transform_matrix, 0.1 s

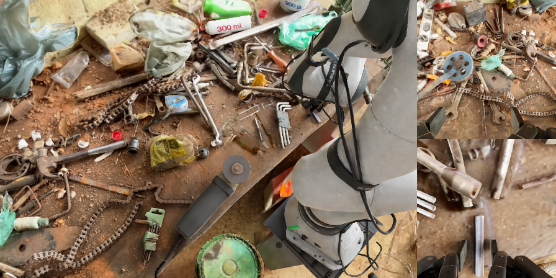R 214 -612 13, 0 0 -100, -29 -96 0, 38. L 345 384 396, 46 0 -89, 4 -100 2, 89. Camera 69 9 970, 30 -28 -91, -68 -73 0
right matrix: 0.957 -0.289 -0.002 0.214 -0.289 -0.957 0.003 -0.612 -0.003 -0.002 -1.000 0.013; gripper: 0.038
left matrix: 0.885 0.041 0.464 0.345 0.048 -0.999 -0.003 0.384 0.463 0.025 -0.886 0.396; gripper: 0.089

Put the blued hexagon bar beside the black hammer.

right matrix: 0.957 -0.289 -0.002 0.213 -0.289 -0.957 0.002 -0.612 -0.003 -0.001 -1.000 0.013; gripper: 0.037
